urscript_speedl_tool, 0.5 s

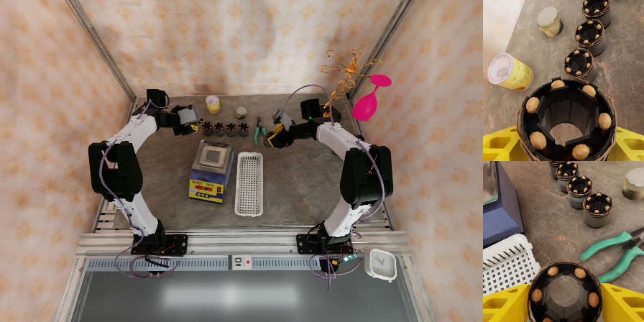R 130 713 514, -73 63 28, 46 15 88, 50. L -201 706 582, 59 65 48, 27 40 -87, 49. Camera 852, 0 87 49, 100 0 0

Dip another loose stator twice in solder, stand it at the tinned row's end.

speedl(in_tool([0.038, -0.073, 0.021, 0.32, 0.05, -0.20]), a=5) # right
rq_move(236) # right
speedl(in_tool([-0.092, -0.052, 0.038, 0.20, 0.36, -0.55]), a=5) # left
rq_move(238) # left
